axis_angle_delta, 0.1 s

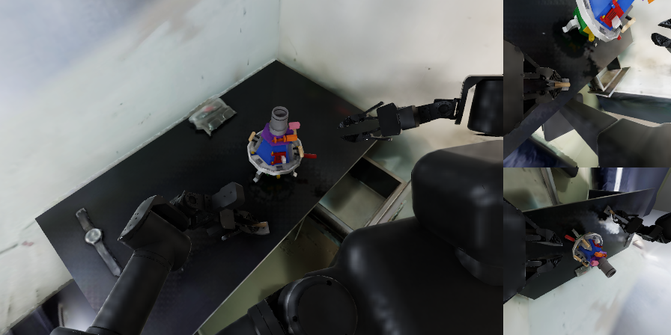R 419 -44 180, 35 74 -58, 81 7 58, 22. L 253 256 39, -5 -70 -71, -100 7 0, 11. Camera -29 326 767, 54 -12 -83, -21 -98 1

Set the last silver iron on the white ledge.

right position: 0.0 0.0 0.0; rotation: 0.83 -0.25 -0.50 0.1; gripper: 2.2
left position: 0.5 0.5 3.1; rotation: 0.13 -0.96 -0.24 5.9; gripper: 0.0
